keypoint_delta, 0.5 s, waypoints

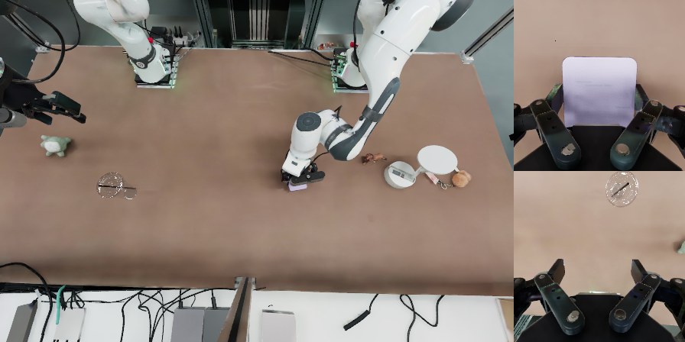R -494 496 305, 4 100 6, -100 4 -3, 85. L 171 881 250, 6 97 -25, -98 1 -20, 75. Camera 933, 1 95 32, 100 -1 0

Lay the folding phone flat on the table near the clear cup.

L503495501538500514458501497
